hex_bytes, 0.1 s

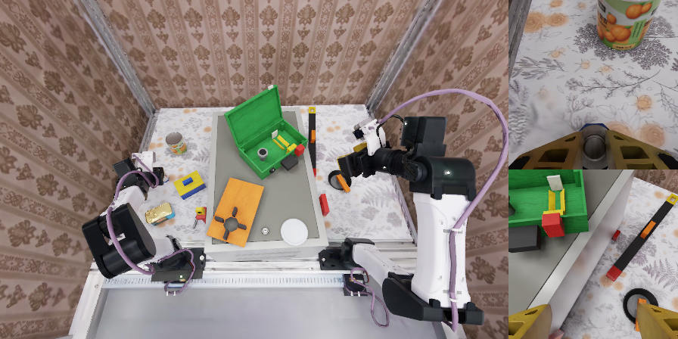R 248 505 334, -41 67 62, 84 1 54, 56. L -420 760 439, -3 66 75, 100 -1 4, 14. Camera 845, -3 87 50, 100 3 0

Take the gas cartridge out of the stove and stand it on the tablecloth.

8008008008008008006488017FC7FF800800800FFF
